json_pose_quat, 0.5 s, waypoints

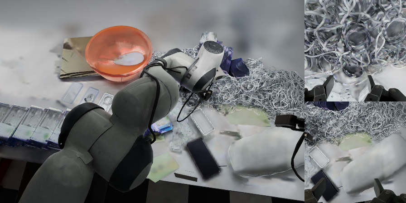R 399 -360 345, 33 -6 -94, -17 -99 0, 88. L 627 -111 55, -2 0 -100, -30 -95 0, 66. Camera 152 30 898, 46 6 -89, 12 -99 0
{"right": {"position": [0.399, -0.360, 0.345], "rotation": [0.013, 0.982, -0.086, 0.170], "gripper": 0.088}, "left": {"position": [0.627, -0.111, 0.055], "rotation": [0.000, -0.988, 0.153, 0.008], "gripper": 0.066}}

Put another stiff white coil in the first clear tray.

{"right": {"position": [0.399, -0.361, 0.345], "rotation": [0.014, 0.982, -0.085, 0.170], "gripper": 0.087}, "left": {"position": [0.632, -0.117, 0.011], "rotation": [0.002, -0.990, 0.144, -0.001], "gripper": 0.065}}
